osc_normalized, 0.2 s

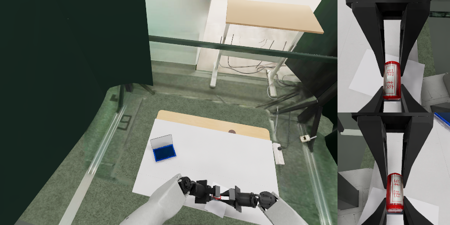R 288 -182 99, 14 81 -57, 99 -17 1, 19. L 294 -146 102, -13 -75 -64, -98 17 0, 19. Base. Camera 161 59 1021, 57 1 -82, 0 -100 -2

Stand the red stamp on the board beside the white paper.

[0.000, -0.001, -0.004, 0.002, 0.004, -0.002, 1.00, 0.000, 0.003, -0.001, 0.003, 0.003, 0.001, 0.02, 0.000, 0.000, 0.000]
